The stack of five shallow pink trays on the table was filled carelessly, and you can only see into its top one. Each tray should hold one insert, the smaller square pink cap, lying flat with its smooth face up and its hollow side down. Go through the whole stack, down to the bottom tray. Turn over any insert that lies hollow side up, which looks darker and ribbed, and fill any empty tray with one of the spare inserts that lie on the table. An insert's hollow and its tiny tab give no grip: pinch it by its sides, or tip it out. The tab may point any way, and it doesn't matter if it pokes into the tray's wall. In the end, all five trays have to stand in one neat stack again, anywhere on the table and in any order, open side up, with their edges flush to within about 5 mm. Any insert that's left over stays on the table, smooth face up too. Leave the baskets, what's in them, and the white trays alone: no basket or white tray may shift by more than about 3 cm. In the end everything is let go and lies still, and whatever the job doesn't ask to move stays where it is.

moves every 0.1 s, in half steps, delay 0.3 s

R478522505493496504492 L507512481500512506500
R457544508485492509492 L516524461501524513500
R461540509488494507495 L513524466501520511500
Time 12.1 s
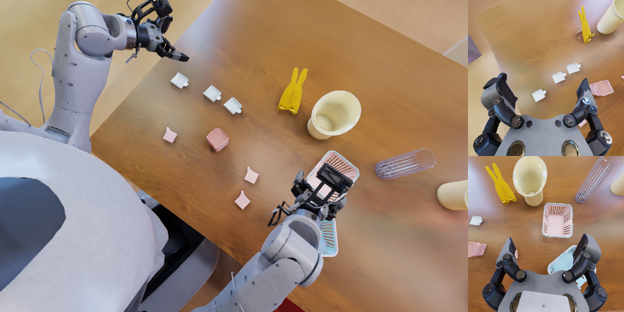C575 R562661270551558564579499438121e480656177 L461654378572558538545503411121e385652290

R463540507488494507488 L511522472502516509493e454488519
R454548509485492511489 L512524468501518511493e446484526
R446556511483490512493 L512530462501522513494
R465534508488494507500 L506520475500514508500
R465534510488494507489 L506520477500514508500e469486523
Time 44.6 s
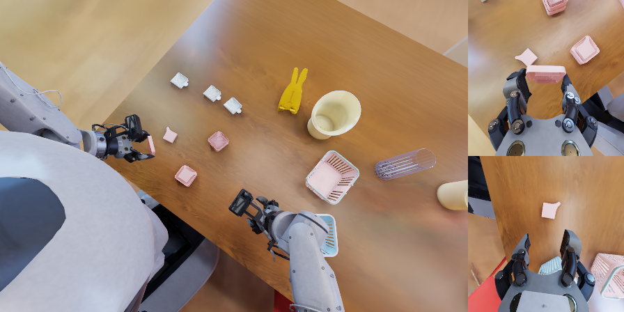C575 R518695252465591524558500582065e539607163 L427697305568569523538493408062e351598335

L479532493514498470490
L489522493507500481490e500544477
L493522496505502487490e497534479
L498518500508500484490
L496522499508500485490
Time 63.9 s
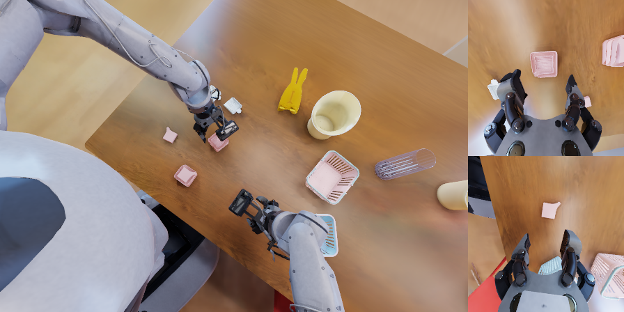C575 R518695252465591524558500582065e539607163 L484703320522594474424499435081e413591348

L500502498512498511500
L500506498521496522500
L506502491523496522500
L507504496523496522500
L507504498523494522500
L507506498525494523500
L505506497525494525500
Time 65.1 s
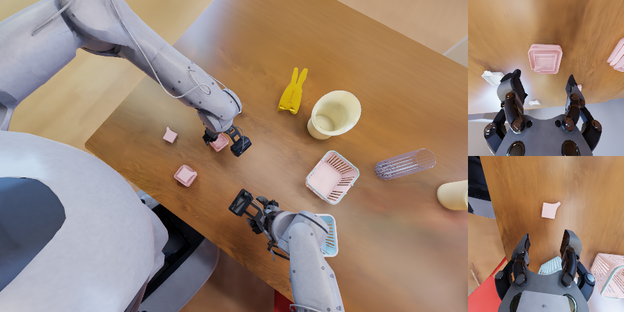C575 R518695252465591524558500582065e539607163 L485705320485598513431499427081e437595334

L503516497516494517500
L503524497510496509500
L498532500505498505500e521516464
L499538498e516514471
L499522506
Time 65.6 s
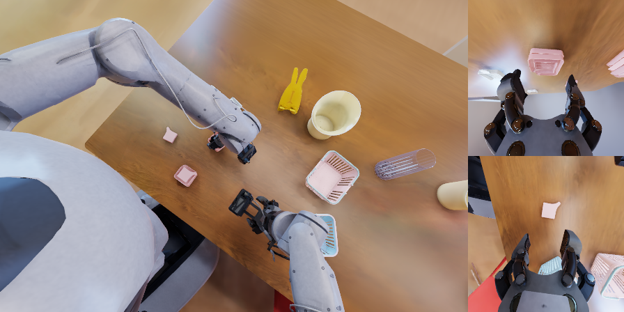C575 R518695252465591524558500582065e539607163 L486708319468591527435500424081e447601322

L497508503
L500500502502500500467
L500500502500500500467
L498500501500500500477
L498500501500500500485
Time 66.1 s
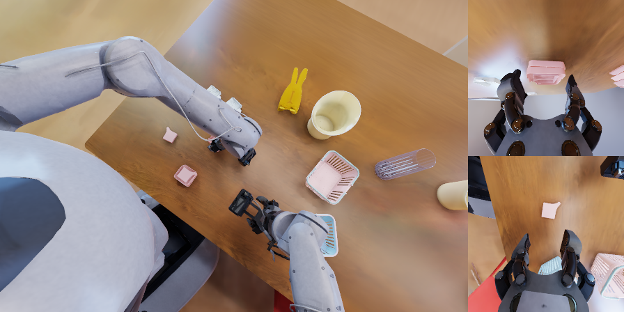C575 R518695252465591524558500582065e539607163 L486713318467590527435499424071e450604318

L500500500500500500485
L500500500500500500485
L498472500500496494490
L498444500499492487490
L490440499496488483490
L479452495495484480490
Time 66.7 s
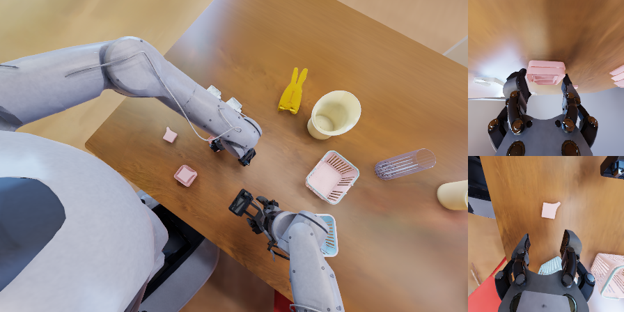C575 R518695252465591524558500582065e539607163 L485712318468591527436500423063e448602321

L461470490494480476490
L456480487493480471490
L446488486492480473490
L444492484492478473490
L442494483493478471490
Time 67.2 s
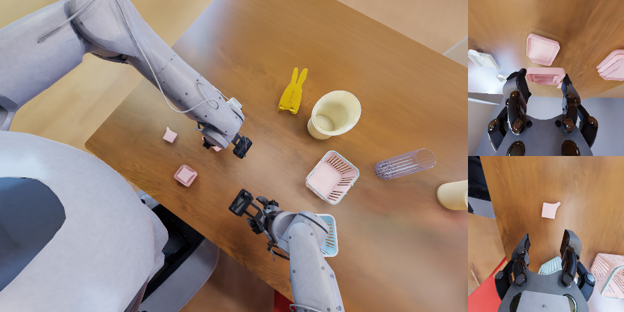C575 R518695252465591524558500582065e539607163 L479702317484597520450510414063e437591335

L440496485493480471490
L440496485492478473490
L438498482492478473490
L438498482492478473490
L435498481490478475490
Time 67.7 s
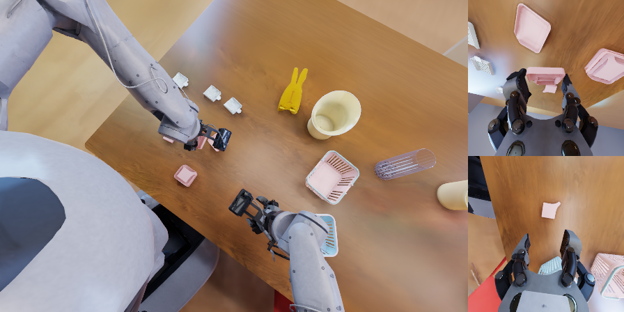C575 R518695252465591524558500582065e539607163 L466700314507599514473515405063e415589347

L436498482490478473490
L436498482492476473490
L435498481492476475490
L435498481492478475490e378522477
L434500483492476473490e378520467
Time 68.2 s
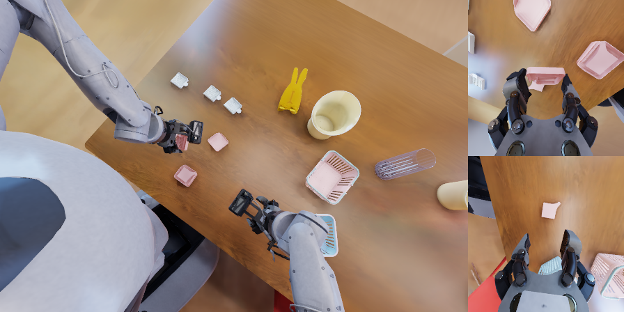C575 R518695252465591524558500582065e539607163 L452699311531594512496514401063e390592349

L434500483492474473490
L434500483492476475490
L434500483492476475490
L434502483492476475490
L432506485492476475490
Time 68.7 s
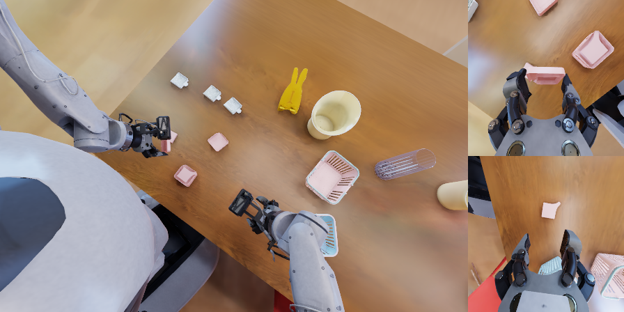C575 R518695252465591524558500582065e539607163 L438698308553584515519506402063e365595343

L437510488492476475490
L445514490493476478490
L459518492500486475490
L468520488505494470490e500552484
L475528492510498469490e505566479
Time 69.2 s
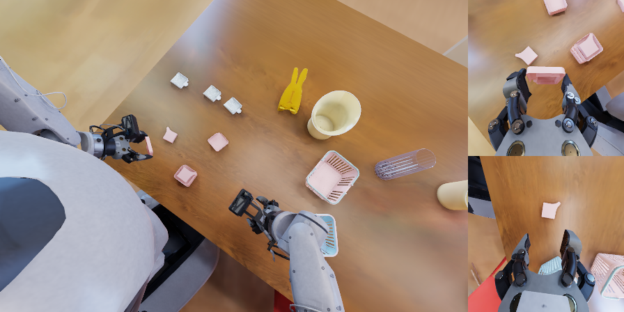C575 R518695252465591524558500582065e539607163 L425698305568569524540492409063e354598337

L483532494512498470490
L491524496508500484490
L495522495507502487490
L502518500506500483490
L500520500506500485490
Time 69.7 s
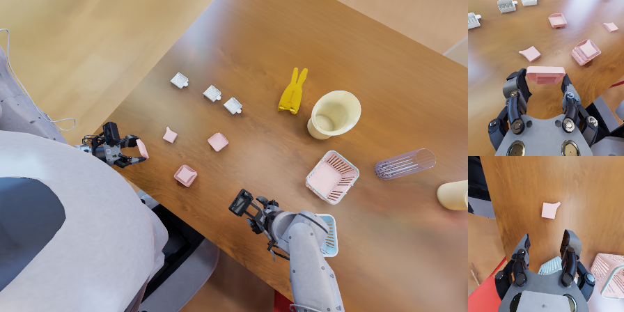C575 R518695252465591524558500582065e539607163 L421703304583548530540489409063e355611333

L500516500507500487490
L498512500504500491490e487520476
L500512498505500487490e484526467
L498512501509498480490
L498514500509500480490
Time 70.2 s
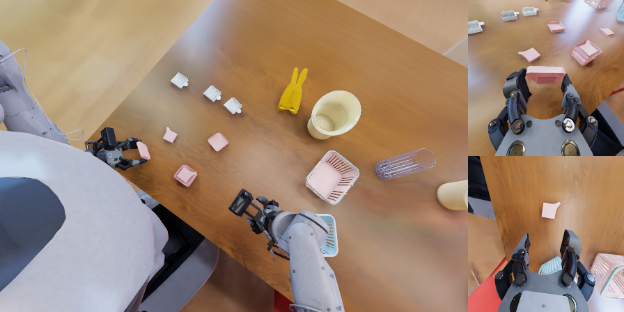C575 R518695252465591524558500582065e539607163 L421706304588535532538489408063e357620328

L498510500510500476490
L500502500514500470490e477542428
L500504498509500482490e473524444
L490508506505496497490
L498502501
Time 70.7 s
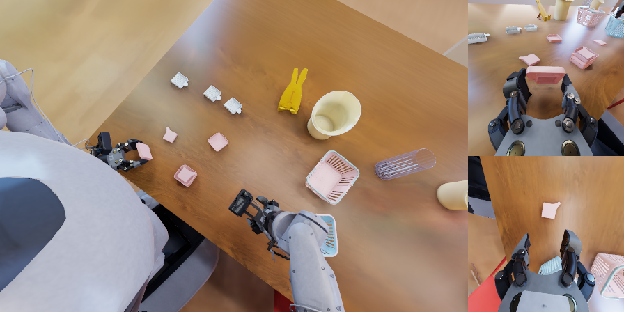C575 R518695252465591524558500582065e539607163 L422706303594510533534488407063e356628320

L500500500
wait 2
L502488500492500515490
L502476500486500532490
L506466501485498535490
L514466501483498533490e473420541
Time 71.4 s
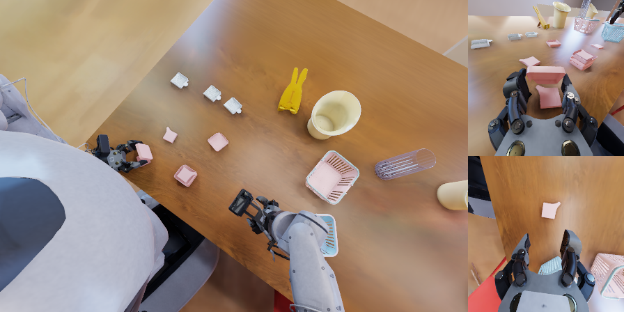C575 R518695252465591524558500582065e539607163 L421708304593514534536490407063e352627316

L524472502490506532490e481428534
L532476504500512533490
L544482505504514532490
L553486503502514532490
L556486506502516532490
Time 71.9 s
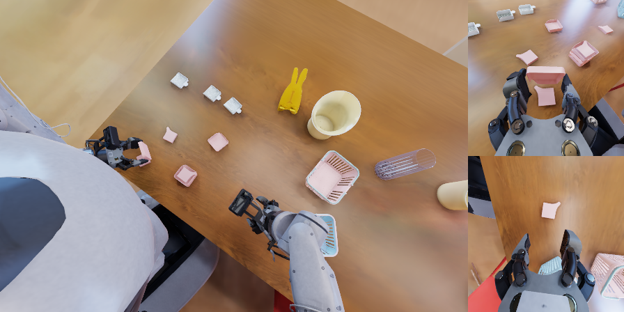C575 R518695252465591524558500582065e539607163 L424702303584546528535494407063e348611327

L558486506504516532490
L557486504504514532490
L556486498502516532490
L556486491503516530490
L554488489505516530490
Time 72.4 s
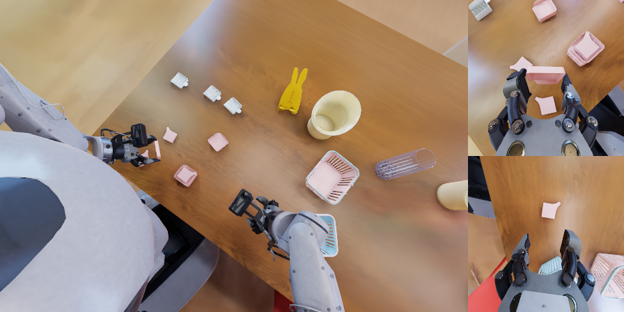C575 R518695252465591524558500582065e539607163 L436701304567571519522506403062e352605333

L547488485503516530490e545538511
L543488484503518530490e549540508
L535490484502516532490
L531490483503516530490
L528492486505516530490
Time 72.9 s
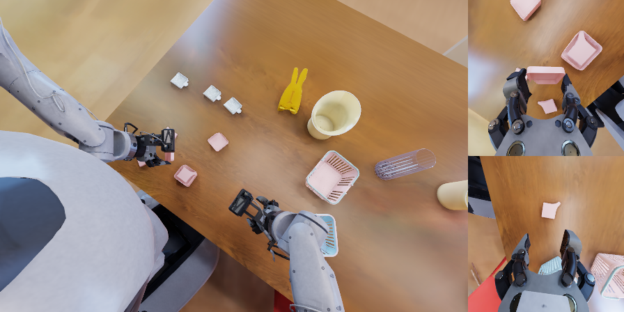C575 R518695252465591524558500582065e539607163 L445700301544589513504512401062e363610338

L526494488504516532490
L527494484504516532490
L525494484504516532490
L521496481504518534490
L521496481504518532490
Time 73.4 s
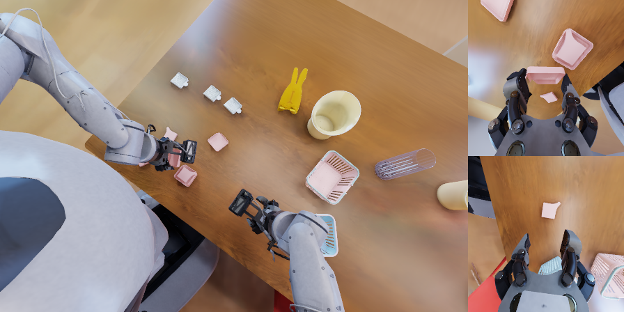C575 R518695252465591524558500582065e539607163 L450699296516598511486513402062e384617340

L520496478504516532490e633466503
L518498478504516534490e646442500
L519496490507516531490
L516498494506514524490
L511498490505512520490
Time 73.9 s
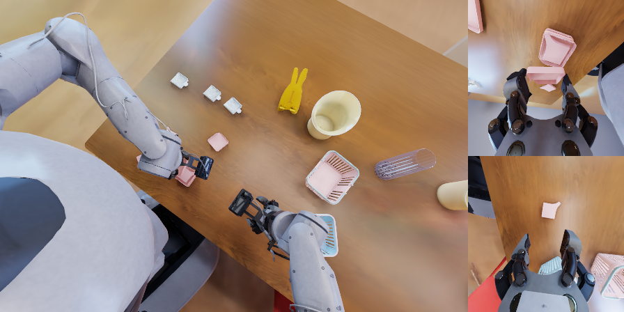C575 R518695252465591524558500582065e539607163 L453699289486598512468507406062e410617339

L507498496503506511490e553468485
L507498498503506511490
L505500497504506516490
L505500489502508517490
L506498491502508517490e553474470
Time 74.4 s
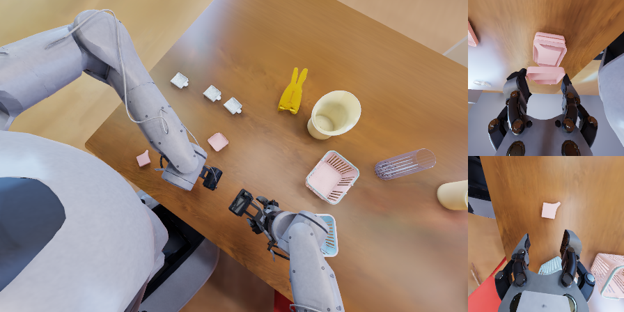C575 R518695252465591524558500582065e539607163 L455698286471594516459503409062e431609334

L505498497503506511490e543472478
L505500503
L501500504
hold
hold
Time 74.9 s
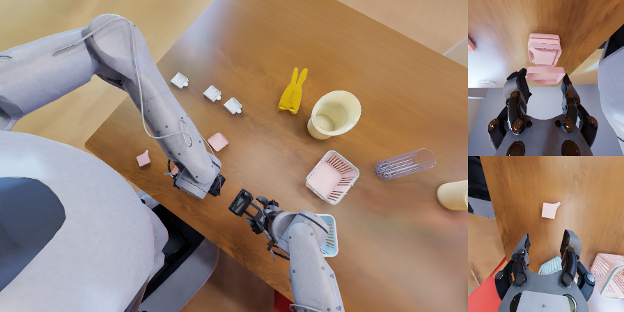C575 R518695252465591524558500582065e539607163 L456698284462591519454500411062e440605329

L502512500
L502526499
L499530496500498500490
L499524498e520486486
L499518498e526474486
L502512507
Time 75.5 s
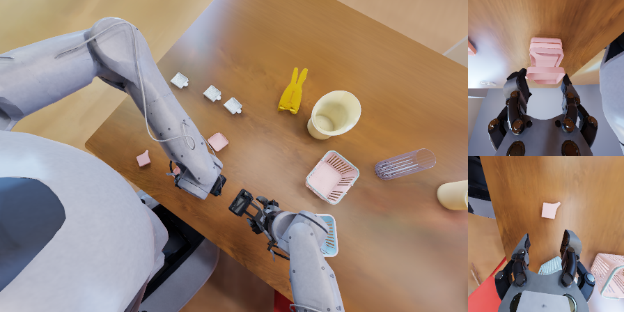C575 R518695252465591524558500582065e539607163 L457702284462591519454500411062e441605327

L501512504
L500514500
L499510498e517484490
L498504500e517482492
L502498507
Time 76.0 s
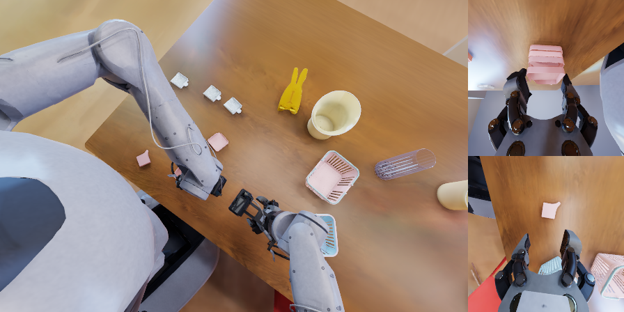C575 R518695252465591524558500582065e539607163 L457706284462591519455500411062e444604325

hold
L500500500500500500516
L500500500500500500516
L500500500500500500513
hold
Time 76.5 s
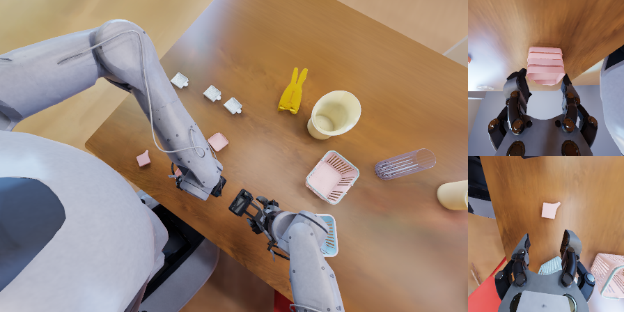C575 R518695252465591524558500582065e539607163 L457706284462591519455500411064e446602324

hold
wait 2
L495478503
L491456504
L481462510491510494500
L470480513484518488500e475448541
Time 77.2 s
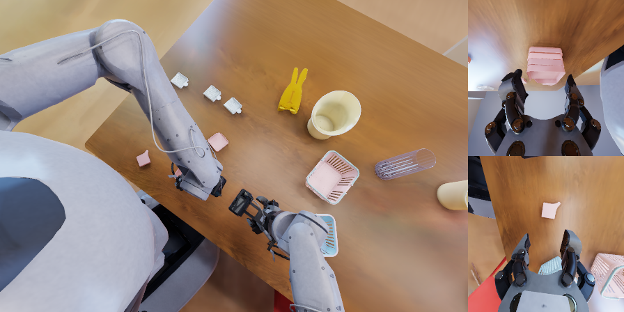C575 R518695252465591524558500582065e539607163 L456705284462590519455500411077e445600326

L453496521482522483500e459452549
L446502528482524483500
L440506526479524484500
L440506524480524483500
L440506526480522483495
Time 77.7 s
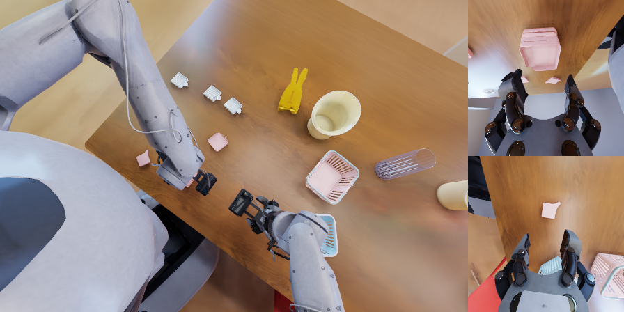C575 R518695252465591524558500582065e539607163 L449701288476596512441495419077e437591335

L438508526479522484495
L440508526480522483495e405478540
L438506526480524483500e401478535
L436506523479522484500
L440508524481520485500
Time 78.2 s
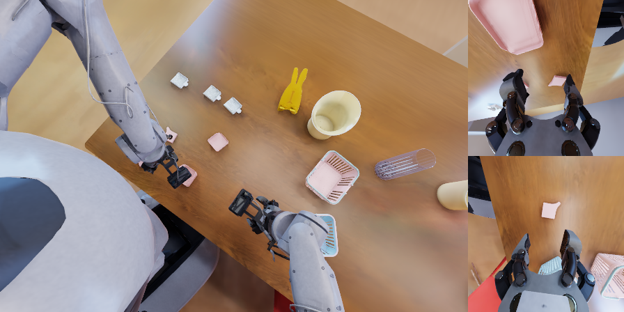C575 R518695252465591524558500582065e539607163 L436703293494600496423493437072e418584346

L463506517490510491500
L465504516490510491500
L470502513486514488500
L462506519490512491500
L480504515495508495500
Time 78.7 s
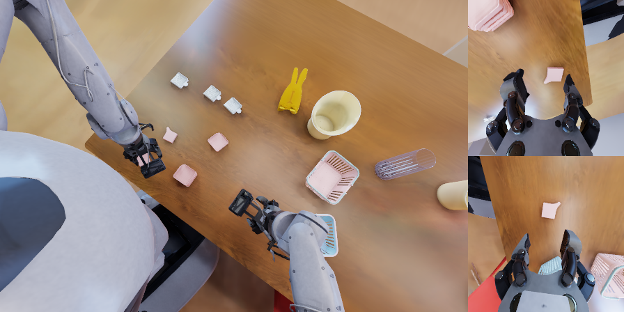C575 R518695252465591524558500582065e539607163 L425705297505598481412495452072e400579351

L481504512495506495494e467498500
L485504509494506492494e467498500
L483504510495504497500
L487502509497504497500
L489502510497506495500
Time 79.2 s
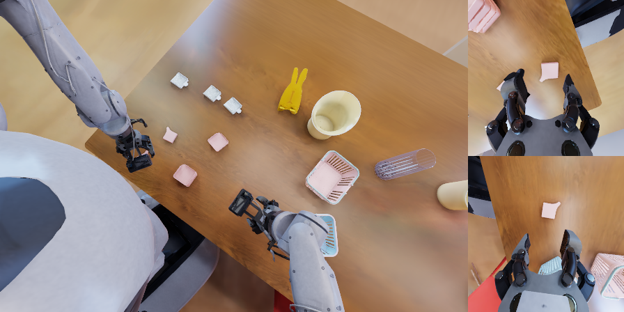C575 R518695252465591524558500582065e539607163 L418706300509596472408497460067e392576351

L485504509497506495500
L485504509497504495500
L492502506
L499500506
hold
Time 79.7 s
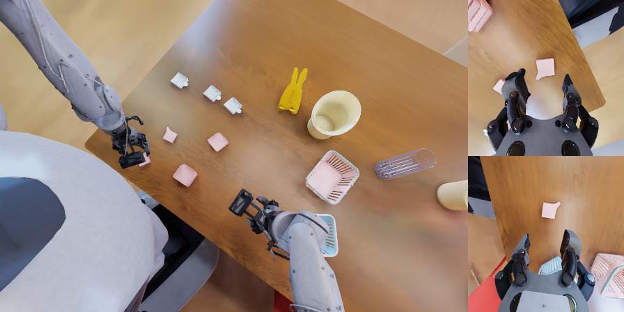C575 R518695252465591524558500582065e539607163 L415706301511594468406499465067e389576351

hold
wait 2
L501516496
L504530491
L503538486
L503540486498498501500
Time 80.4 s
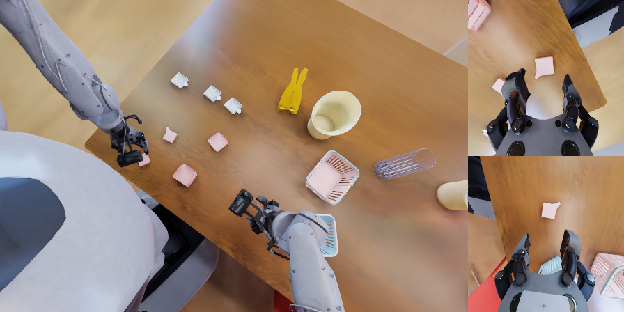C575 R518695252465591524558500582065e539607163 L415707302512594468407500465067e388577351

L503536488
L503532488
L502518492
L499506496
L500502498500500500461
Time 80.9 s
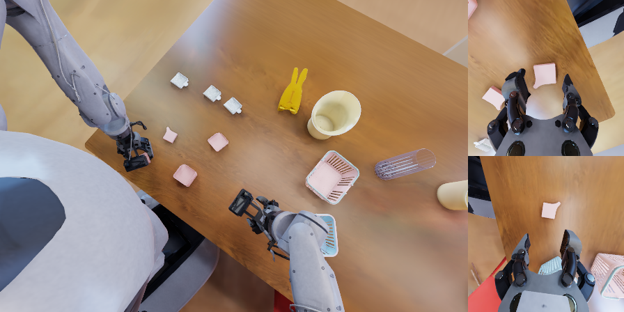C575 R518695252465591524558500582065e539607163 L416716299512594468407499464067e392584351

L500502498500500500461
L500500500500500500473
L502500500502500500487
L502500500502500500487
L500500500500500500487
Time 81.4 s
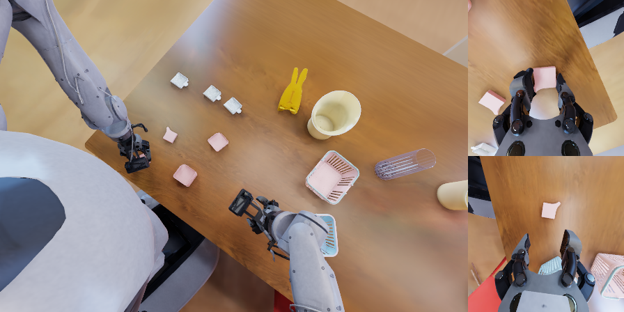C575 R518695252465591524558500582065e539607163 L416717299512594468407499464041e393586351

L500470500
L500442500
L516424496500496498490e449444497
L529420493500492498490e444446492
L551442484500480498490
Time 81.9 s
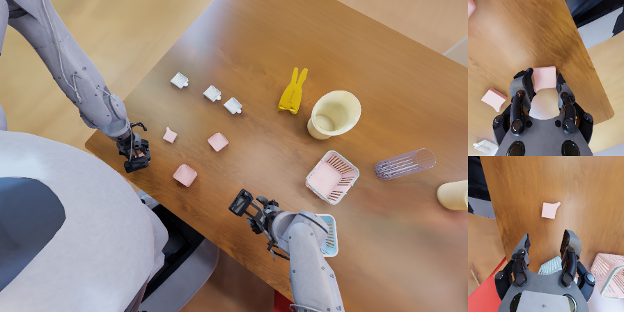C575 R518695252465591524558500582065e539607163 L416711299511594468407499464041e391583351

L567470480500472498490
L557484479499478498490
L554488474498480500490
L562490474500476502490
L561490472498480500490
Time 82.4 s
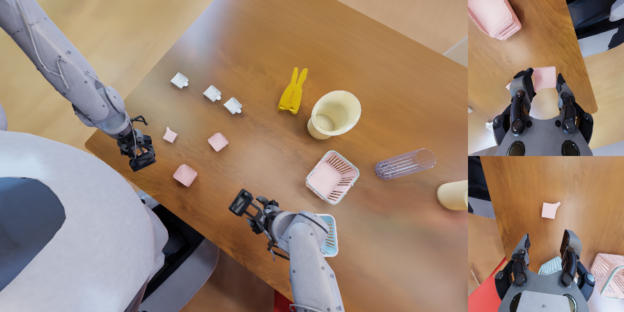C575 R518695252465591524558500582065e539607163 L427700296517594471414500449041e386577351

L556492473498480500490e522530501
L551492476500480500490e520530501
L549492479498484500490
L537494483498488500490
L523498491500492500490
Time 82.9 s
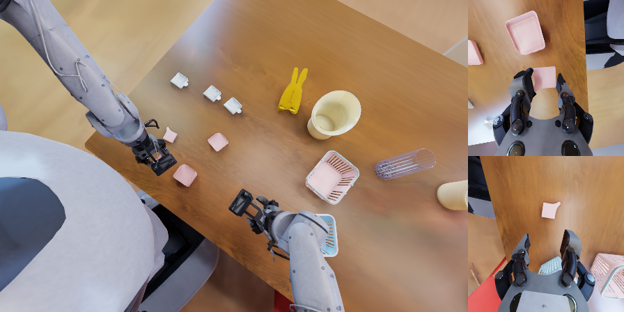C575 R518695252465591524558500582065e539607163 L442698291523594476427500432041e392582351

L515498491500494500490
L516498494500492500490
L517498492500492502490
L514498493
L514498493500496500490
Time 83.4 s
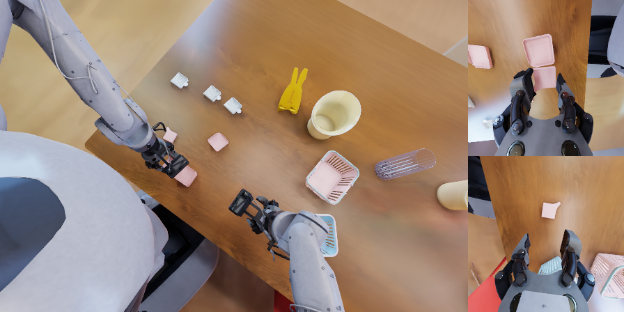C575 R518695252465591524558500582065e539607163 L449697289525594477433500425041e397585351

L514500495500494500490
L512500495
L509500496500496500490
L505500497
hold
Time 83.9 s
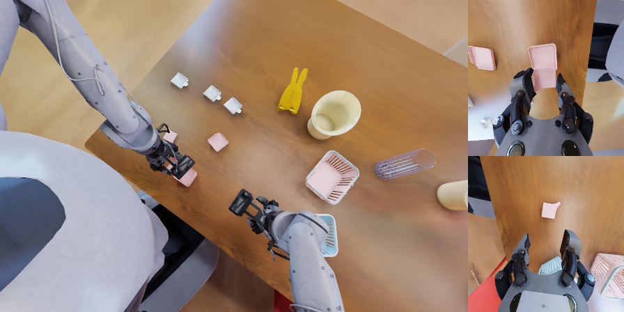C575 R518695252465591524558500582065e539607163 L452696287526594478437499422041e399587351

hold
hold
L511514488
L526528480
L525530482
L518526486
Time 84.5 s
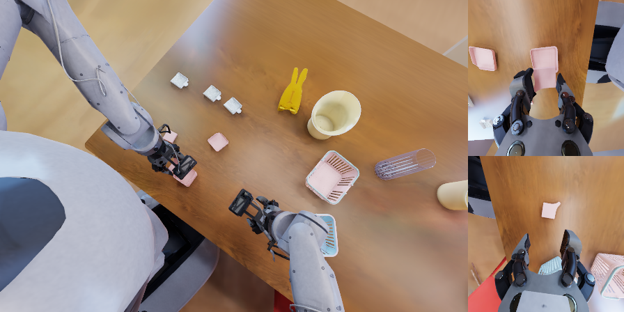C575 R518695252465591524558500582065e539607163 L454697286526594478438499421041e401588350

L508524492
L503522495
L500514498
L500506500
L500502500500500500514
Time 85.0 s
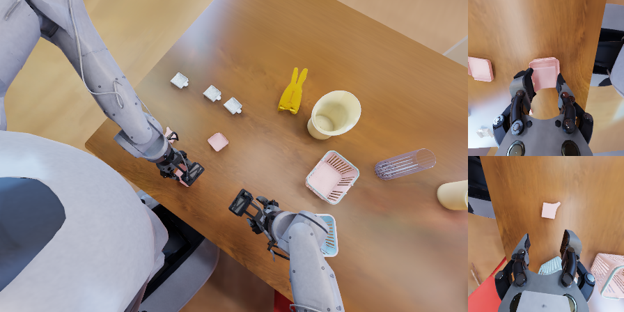C575 R518695252465591524558500582065e539607163 L458704283526594478438499421041e408593349

L500500500500500500509
L500500500500500500507
hold
hold
hold
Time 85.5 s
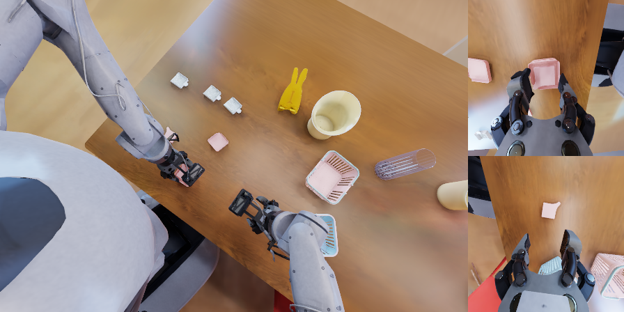C575 R518695252465591524558500582065e539607163 L458704283526594478438499421050e408594349

L503478505
L506456510
L525464531500504498507e475476508
L541488551500510498507e482484506
L541500558502508499505
L541504558502506499509
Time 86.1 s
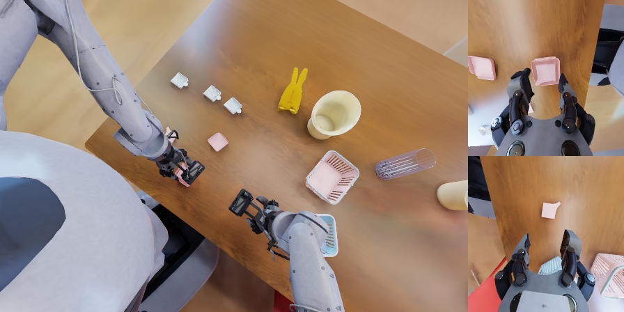C575 R518695252465591524558500582065e539607163 L459699285525594477436498423052e407591349

L543510558500508500508
L543512558500508498505
L541510558502508499508
L541512558502508500508
L544510556502508499506e509514496
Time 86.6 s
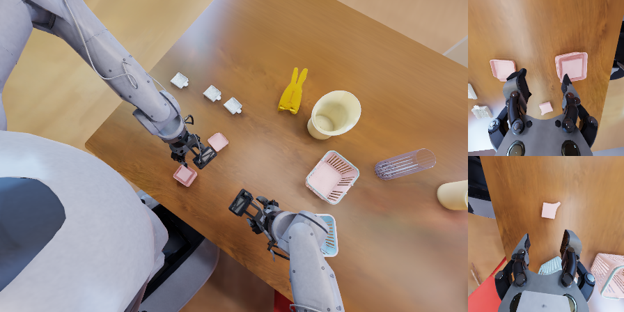C575 R518695252465591524558500582065e539607163 L469701299524594475430499428063e407589350

L540510553502508499508e507516498
L532510543500506500507
L528510538500504500505
L523508531500504500500
L515506522
